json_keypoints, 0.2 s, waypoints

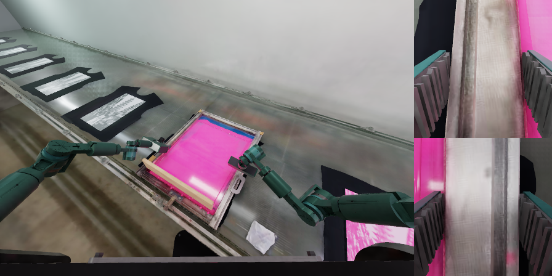R 489 -216 42, 36 -18 -92, -53 -85 -3, 45. L 685 287 43, 55 -32 -77, -52 -85 -2, 45. Base. Camera 60 -3 833, 66 0 -75, -1 -100 0
{"right": {"points": [445.9, -193.6, 151.5, 506.0, -188.0, 42.7, 471.6, -243.5, 40.5]}, "left": {"points": [619.1, 326.2, 135.2, 668.0, 259.7, 42.2, 701.9, 314.9, 43.2]}, "base": [0.0, 0.0, 0.000]}

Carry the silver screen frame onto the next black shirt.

{"right": {"points": [446.4, -191.7, 147.7, 494.8, -205.2, 38.3, 484.5, -222.3, 37.6]}, "left": {"points": [619.4, 326.9, 131.3, 681.3, 280.6, 39.0, 691.5, 297.8, 39.4]}, "base": [-0.1, -0.6, 0.000]}
